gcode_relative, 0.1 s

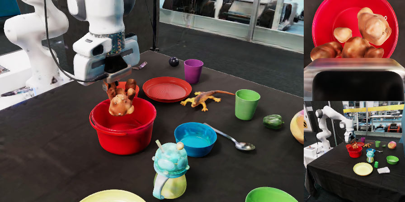R 558 -118 166, 0 0 -100, 0 -100 0, 17. Camera 1103 -588 530, -56 66 -51, 76 65 1

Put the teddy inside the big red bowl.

G91 G1 X0.1 Y0.2 Z-4.9 A0.0 B0.0 C0.0 S0.0
